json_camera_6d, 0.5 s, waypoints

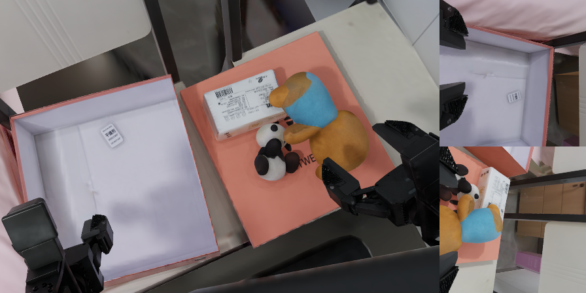R 193 -10 808, -44 -51 74, 83 -55 11, 82. L -224 127 800, -22 -29 93, 93 -35 11, 46. Camera 992, 0 -23 -97
{"right": {"position": [0.193, -0.010, 0.808], "rotation": [-0.352, -0.657, -0.667, 0.828, -0.551, 0.106], "gripper": 0.082}, "left": {"position": [-0.224, 0.127, 0.800], "rotation": [-0.293, -0.893, -0.342, 0.931, -0.348, 0.112], "gripper": 0.046}}

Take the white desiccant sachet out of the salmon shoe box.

{"right": {"position": [0.193, -0.010, 0.808], "rotation": [-0.352, -0.657, -0.667, 0.828, -0.551, 0.106], "gripper": 0.082}, "left": {"position": [-0.201, -0.033, 0.924], "rotation": [-0.508, -0.791, -0.341, 0.805, -0.577, 0.139], "gripper": 0.044}}
